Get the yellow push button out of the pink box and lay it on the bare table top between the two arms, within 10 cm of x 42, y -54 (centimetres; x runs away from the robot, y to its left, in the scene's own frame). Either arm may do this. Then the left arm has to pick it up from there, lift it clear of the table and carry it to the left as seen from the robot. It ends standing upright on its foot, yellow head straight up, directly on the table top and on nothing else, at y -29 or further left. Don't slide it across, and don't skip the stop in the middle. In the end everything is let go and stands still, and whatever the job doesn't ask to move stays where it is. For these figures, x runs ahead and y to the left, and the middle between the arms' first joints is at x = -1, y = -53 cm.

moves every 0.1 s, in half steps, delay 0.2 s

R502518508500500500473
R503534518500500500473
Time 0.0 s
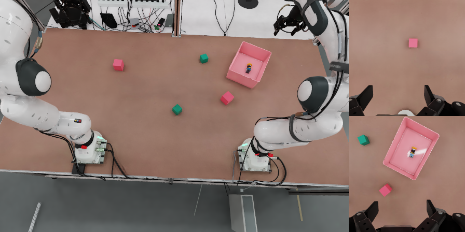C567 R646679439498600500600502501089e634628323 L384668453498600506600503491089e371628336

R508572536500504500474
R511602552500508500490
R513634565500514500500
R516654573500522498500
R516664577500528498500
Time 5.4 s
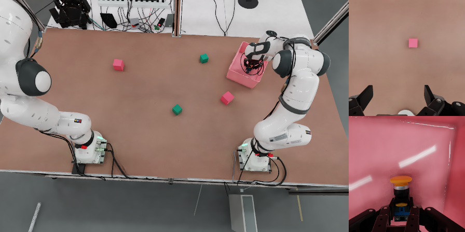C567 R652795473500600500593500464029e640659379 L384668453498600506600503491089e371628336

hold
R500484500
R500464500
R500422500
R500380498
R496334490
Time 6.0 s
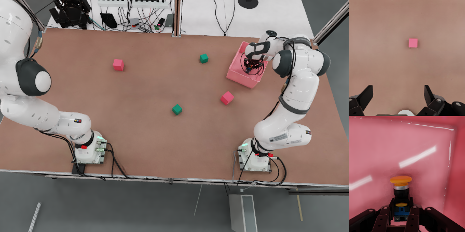C567 R652794474500600500594500465029e640657377 L384668453498600506600503491089e371628336

R489302481
R458300466498492500490
R428314451498486498490
R385364436498470498490
R356412423498458498490
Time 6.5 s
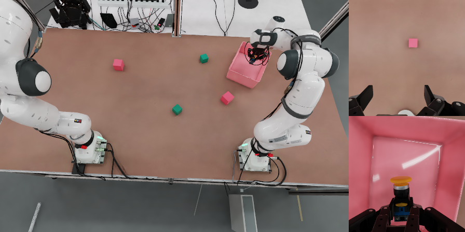C567 R648765476499600501595501467029e637648368 L384668453498600506600503491089e371628336

R341462412498442496490
R341492408498434494490
R347504409500428492490
R354506417502424492490
R356504421504424492490
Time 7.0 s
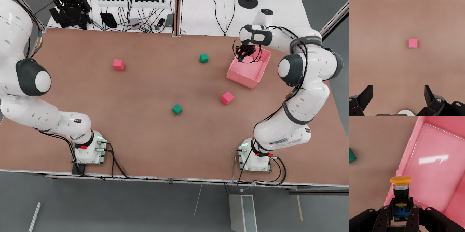C567 R615757466497600499600503502029e630641359 L384668453498600506600503491089e371628336

R358500423504424494490
R358498427506424494490
R360498429506422494490
R360498431506422494490
R359500433506422494490
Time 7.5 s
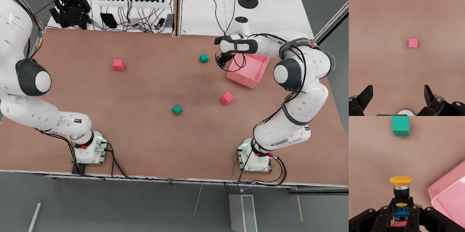C567 R582761454497600498587504549029e623640356 L384668453498600506600503491089e371628336

R357506439506424494490
R353512445506424494490
R349516451506422496490
R346518459506422496490
R344530466504426498490
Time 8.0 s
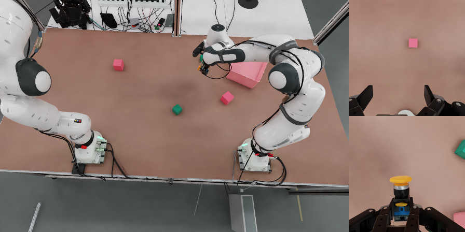C567 R552762440498600498552502585029e615641356 L384668453498600506600503491089e371628336

R344540468504430496490
R356566471504442496490
R367586474504452496490
R397604485502468496490
R420614496502478498490
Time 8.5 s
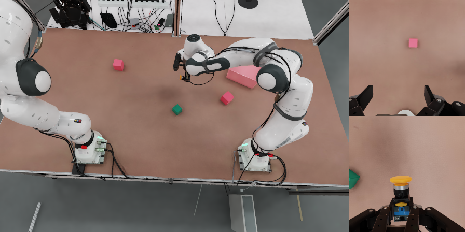C567 R522771430499600499512501599029e605650363 L384668453498600506600503491089e371628336

R452604508504488498490
R475592517506494498490
R491564520506498498490
R497542520508500496490
R499516518508500496490
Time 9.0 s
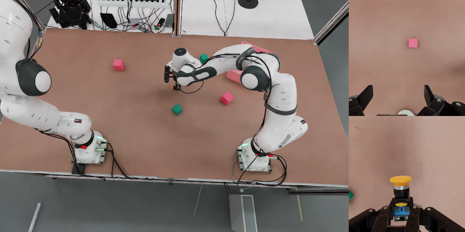C567 R511792427499600497503503600029e596662371 L384668453498600506600503491089e371628336

R501498516508500496490
R501490514508502498490
R503488514508502498490
R505490512508502496490
R506490510506502496490
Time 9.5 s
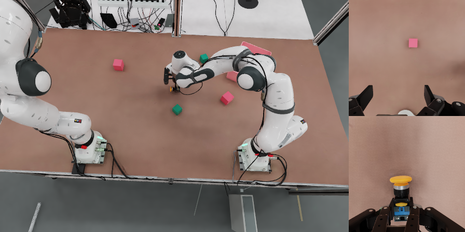C567 R510795428498600497502503600029e595666372 L384668453498600506600503491089e371628336

R506490508506502496490
R506492504
R506492502
R506494498
R506494498
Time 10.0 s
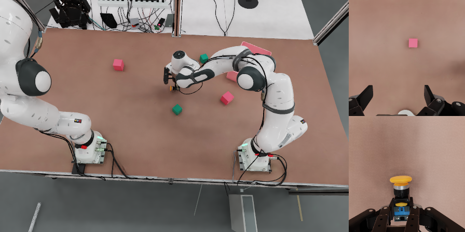C567 R511795429500600500503500600029e594666372 L384668453498600506600503491089e371628336

R506494498
R506494498
R506496496
R504498496
R504500496
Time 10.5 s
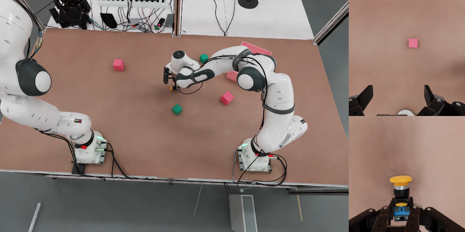C567 R511794430500600501503499600029e594665372 L384668453498600506600503491089e371628336

R504502496
R502502498
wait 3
R500508498 L514514497500500500473
R500516498 L528528495500502500473
R500520500 L558558489504506500473
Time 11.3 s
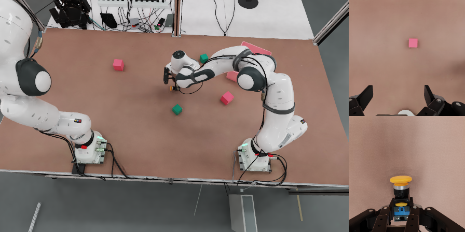C567 R511794429501600500503500600029e594665372 L384668453498600506600503491089e371628336

R498524502 L585584484506510500490
R494520502 L611608473512520497500
R490516504 L624622460518530495500
R488514505500500504533 L628626452524542491500
R486512507500500504533 L625628444527552489500
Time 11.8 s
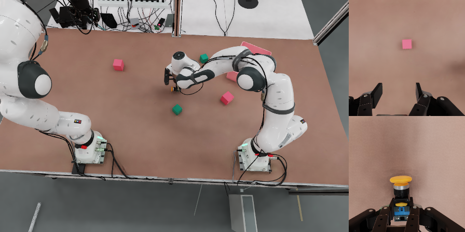C567 R513796428502600500503500600029e594665372 L399683454498600509598504481062e372628333

R486512507500500504533 L619626442529558485500
R486512507500500504525 L617626442529562483500
R488492507500500504511 L616626446527562481500
R490472506 L618624450527564481500
R508432504 L620624454525564479500
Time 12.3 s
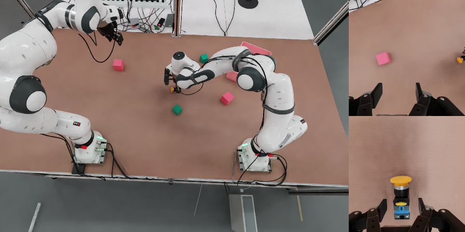C567 R512796429501600500503500600062e595664371 L425709448512597523586502449062e372628324

R526394499 L622622456525564477500
R576372490 L622624462521564475500
R623366476 L623628470519562475500
R664378464494498500500 L615622480515558477500
R636416459494498500500 L586594492511542483500
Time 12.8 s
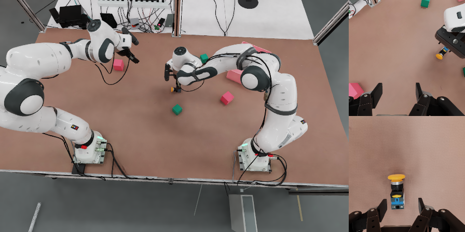C567 R516782432500600503504497600062e600658368 L449732439538589526558499419062e373628328

R644426455494496500500 L580586498511540485500
R592454457494496502500 L564558507509530488500
R604446459494496502500 L580564504511536483500
R573458468496496504500 L568552507509528486500
R601442469496496504500 L590576500509538482500
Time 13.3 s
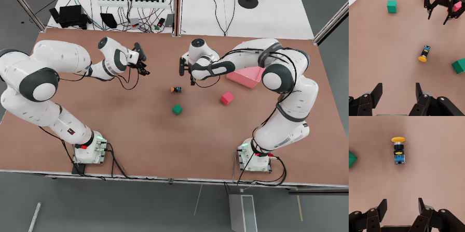C567 R539770429502600502505498600062e612643357 L464749435553583519535499406062e382630342

R625430468498496504500 L612596495505546478500
R651416467498496504500 L634614489505552474500
R658410464498496504500 L636622493503544478500
R654412460 L630620498503534482500
R632422460 L612602503501522486500
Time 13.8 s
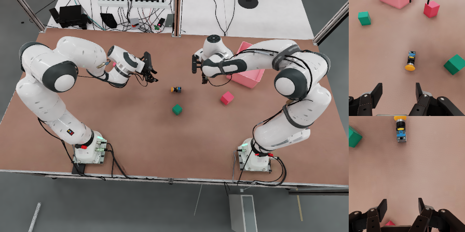C567 R561760428501600500505500600062e619635344 L481766430566575505508499400062e394637355

R608434463 L598582505501514488500
R576450466 L576556506502508490500
R555462471498496504500 L560536507502504490500
R529474477498494504500 L538514508504502492500
R513482481498494506500 L524502509504500494500
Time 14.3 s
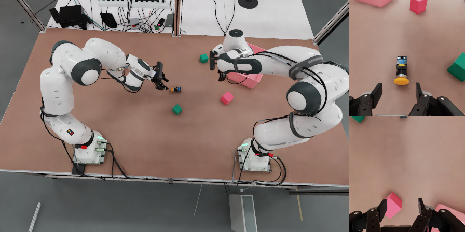C567 R581750424502600501505499600062e624629328 L496784428569572497497498400062e406648368

R503486484496494506500 L516494507504500494500
R499486486496496506500 L512492505
R499486486496496506500 L510492504
R497486486496496506500 L510494504
R499486488498496504500 L508494502
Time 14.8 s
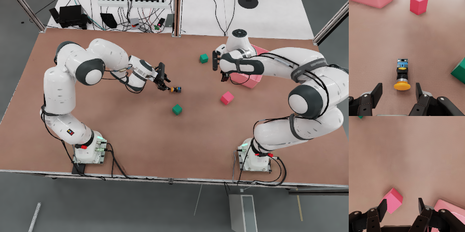C567 R583749423502600501505499600062e624629325 L498784429570571497497499400062e408651370

R502488492 L506496502
R502492494
R500498496
hold
R498504500
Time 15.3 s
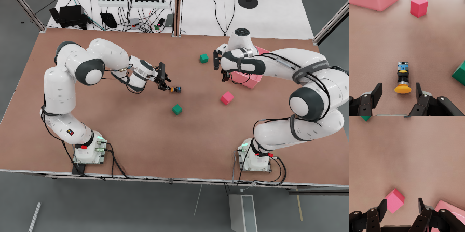C567 R583747422500600501503499600062e624629323 L500784429571570498497500400062e408651370

R496504502
R496502502
R496502504
R498502504
R498502504
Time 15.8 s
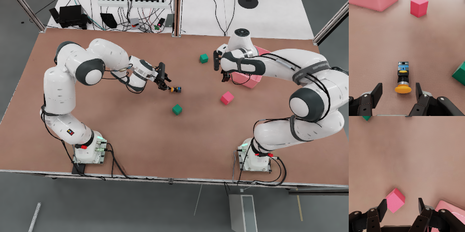C567 R583747421500600500503500600062e624629322 L500784429571570498497500400062e408651370

R498502504
R498502504
R496502504
R496502504 L514512497
R496502504 L528522495
R496502504 L550542492
R498502504 L568560491
R498502504 L568568497
R498502504 L564570501502498506500
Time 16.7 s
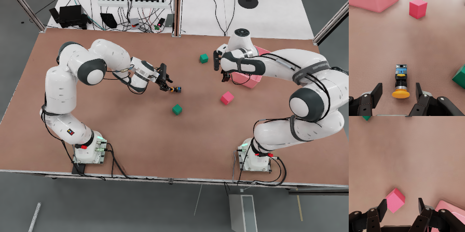C567 R583747422500600500503500600062e624629322 L505787428573569496496499400062e410654372

R498502504 L548558506502498506500
R498502504 L536542508504498506500
R498502504 L520524509504498506500
L510510508504496506500
L502504504504496506500
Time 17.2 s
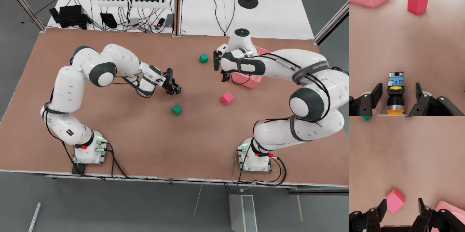C567 R583748422500600500503500600062e624629322 L514796427572569495495498400062e417663376

L500500502504498506500
L498502500502498506460
L498502500502498506460
L498502498502498506460
L498500498502498504460
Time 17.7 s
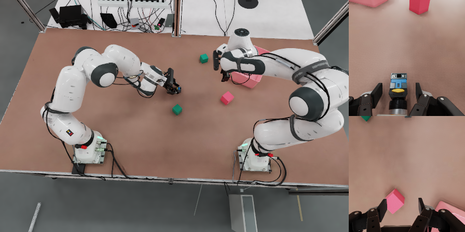C567 R583748422500600500503500600062e624629323 L514797428572569497496499400046e418664376

L498500500500498502471
L496500500498498500471
L496500500498498500471
L496500500
L496500500
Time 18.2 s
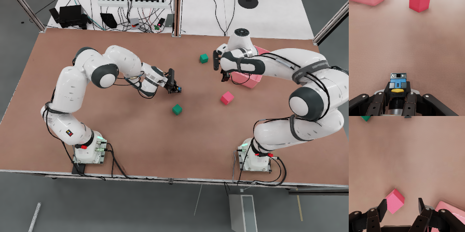C567 R583748422500600500503500600062e624629323 L515797428571571498496501400029e418664375

L496500500
L496500500
L496500500
L496500500
hold
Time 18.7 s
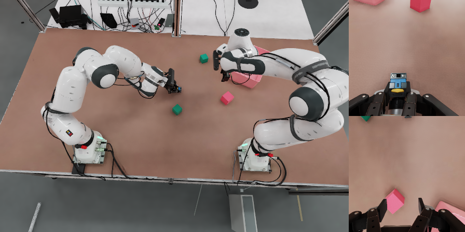C567 R583748422500600500503500600062e624629323 L515797428571571498497500400029e418664375

L498500496
L498500496
L500500496
L500500494
L500500496
L494480496
L490460496
L468424498500502506490
L450388498500502510490
L416378498501504530490
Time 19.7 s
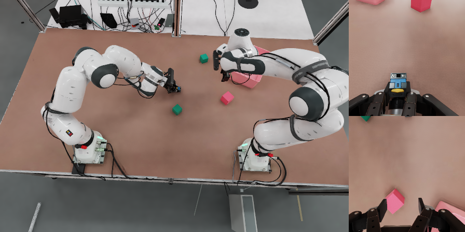C567 R583748422500600500503500600062e624629323 L513796428570571498498500400029e417661373

L424400496501502530490
L408414493502502542490
L429444489504502534490
L416462492504502546490
L438476493504502534490
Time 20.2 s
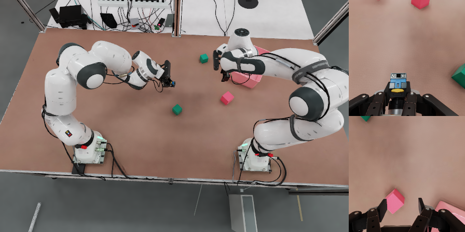C567 R583748422500600500503500600062e624629323 L499780430555583497498498400029e410649365

L418478498504502548490
L400478501505504558490
L378476504505504570490
L370472506508502574490
L368470508508502576490
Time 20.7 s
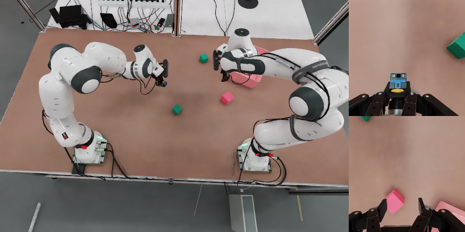C567 R583748422500600500503500600062e624629323 L481779429524597497498497400029e409644357

L370474510508504576490
L375474518510504576490
L379476526510506578490
L381478532512506580490
L380492540512508580490
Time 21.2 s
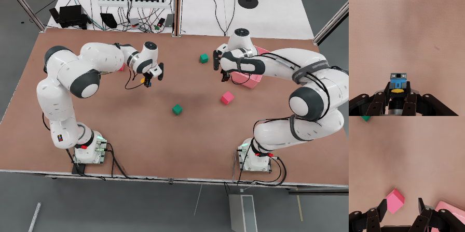C567 R583748422500600500503500600062e624629323 L452776426475597496499496400029e410643352

L378506544512508580490
L396542547511508566490
L414572546512508549490
L450588544512510531490
L476590543511510519490
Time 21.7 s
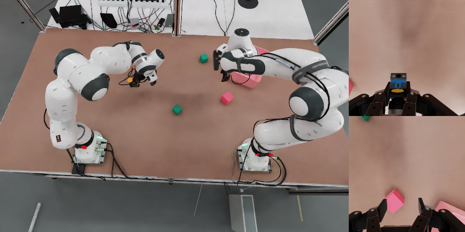C567 R583748422500600500503500600062e624629323 L427779426437578496501496400029e418648353

L500574544508510510490
L514556543508510504490
L522534541508510500490
L528520537506508498490
L528510533506508498490
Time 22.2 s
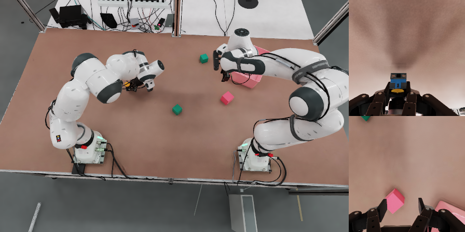C567 R583748422500600500503500600062e624629323 L420792428430571498500497400029e426657356

L528508531506508498490
L525508529506508498490
L523508529506508498490
L519508527504508498490
L511506519504506500490
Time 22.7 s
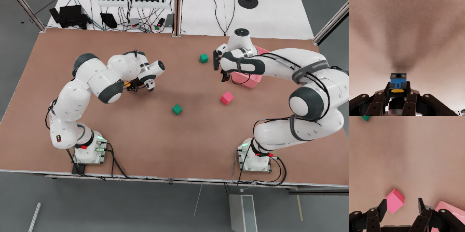C567 R583748422500600500503500600062e624629323 L422792429431572499499499400029e427658357

L505506512
L500504506
hold
hold
L500496498
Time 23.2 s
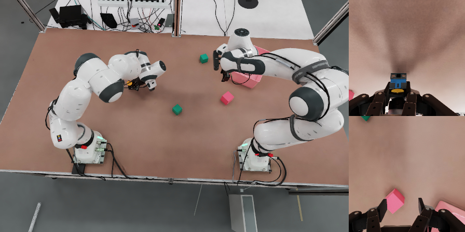C567 R583748422500600500503500600062e624629323 L424793432431572502497500400029e427659358

L500496498
L500496498
L500496498
L500496498
L500496498
L500496498
L500504498
L500512498
L500516498
L500522498
L498522498
L498520498
L498516498498498500540
L498512500498498500540
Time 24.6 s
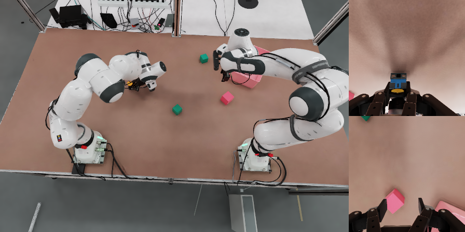C567 R583748422500600500503500600062e624629323 L424795432431572503496501400029e427660358

L498510500498498500540
L500508500500498500532
L510496500500500500519
L520480499500500498506
L538454498
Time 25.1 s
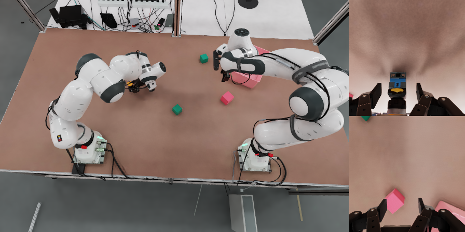C567 R583748422500600500503500600062e624629323 L424796432431572503497500400070e428660358

L548428496
L556406489
L561392485
L555398483
L547408482
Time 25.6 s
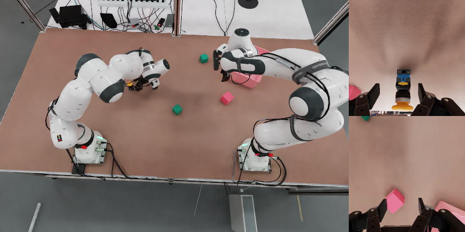C567 R583748422500600500503500600062e624629323 L432787434431573503497502400071e427659357

L533430482
L521446483
L509464484
L503474484494500502500
L499480482494500502500
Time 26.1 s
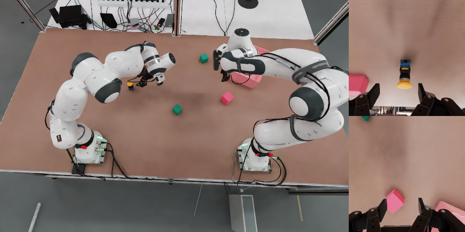C567 R583748422500600500503500600062e624629323 L440776433432573504497503400071e425656356

L499482482494502502500
L499484484494502502500
L499484484
L499484486
L499486488
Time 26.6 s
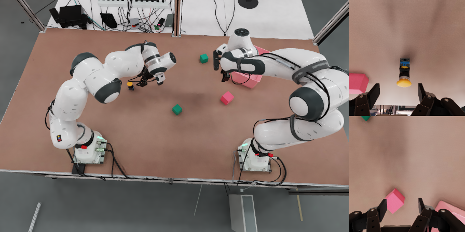C567 R583748422500600500503500600062e624629323 L439775433431572503498502400071e425656355

L500490492
L498496496
L496500498
L496504498
L494504498
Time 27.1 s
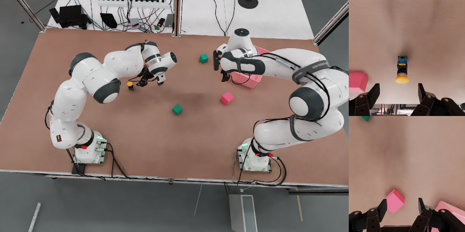C567 R583748422500600500503500600062e624629323 L440773431431572503496500400071e424655355

L496504498
L498504500
hold
hold
hold
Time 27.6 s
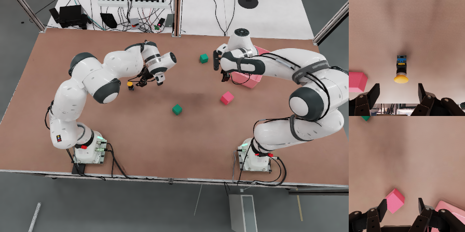C567 R583748422500600500503500600062e624629323 L439773431430572502497500400071e424655355

hold
hold
hold
hold
hold
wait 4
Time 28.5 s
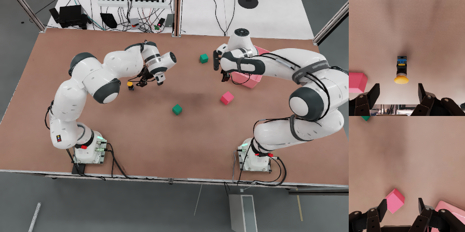C567 R583748422500600500503500600062e624629323 L440774431431572502497500400071e424655355

hold
hold
hold
hold
hold
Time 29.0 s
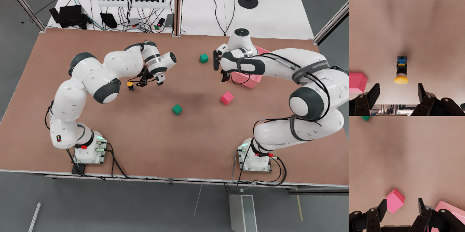C567 R583748422500600500503500600062e624629323 L440774431431572502497500400071e424655355

done
